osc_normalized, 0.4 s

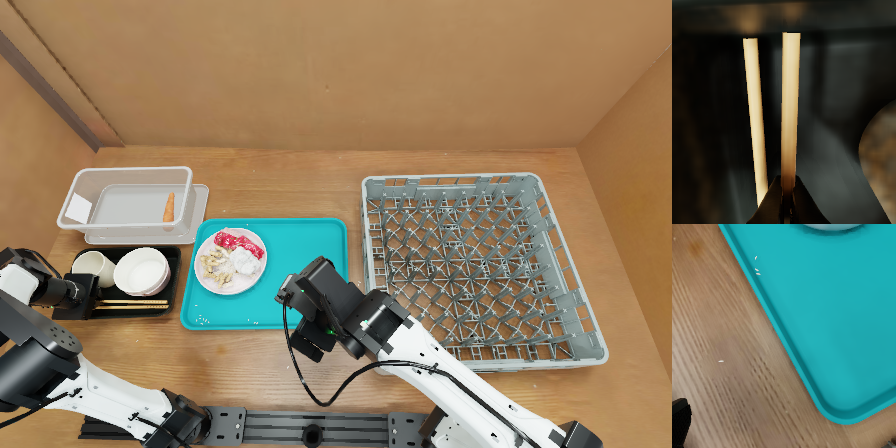R 197 12 188, 19 42 -89, 90 -44 -2, 98. L 251 547 31, 13 0 -99, 99 2 13, 5. Camera 52 -38 842, 47 1 -88, 3 -100 0

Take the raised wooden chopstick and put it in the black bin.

[0.000, 0.000, -0.001, 0.001, 0.001, -0.004, -1.00, 0.002, 0.001, 0.000, 0.005, -0.005, 0.006, 0.68]
